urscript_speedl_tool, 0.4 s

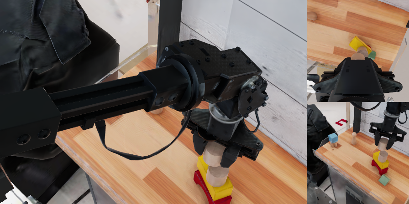R 79 483 258, -1 100 1, 87 1 -50, 29. Camera 617, 0 82 57, 100 0 0

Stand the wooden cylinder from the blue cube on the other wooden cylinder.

speedl(in_tool([-0.006, 0.015, 0.015, 0.01, -0.01, 0.06]), a=5)
rq_move(156)
